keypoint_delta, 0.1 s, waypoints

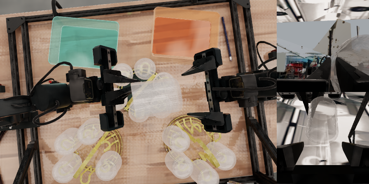R 110 410 14, -86 -50 -11, 13 0 -99, 79. L -3 406 35, 85 -52 9, 11 0 -99, 6. Camera 799, 1 100 4, 100 -1 0

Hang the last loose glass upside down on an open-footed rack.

R500500500499500504501500496 L500497501498498504499498493
